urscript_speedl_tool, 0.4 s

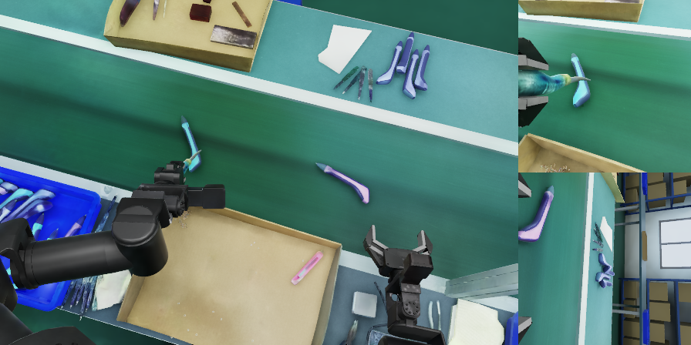R 320 989 230, 10 26 96, 99 2 -11, 107. L -191 958 348, 2 79 61, -2 61 -79, 28. Camera 1108, 0 94 34, 100 0 0

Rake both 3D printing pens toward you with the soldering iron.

speedl(in_tool([0.000, 0.000, 0.000, 0.00, 0.00, 0.00]), a=5) # right
rq_move(0) # right
speedl(in_tool([0.005, -0.050, -0.036, 0.01, 0.00, 0.00]), a=5) # left
rq_move(255) # left
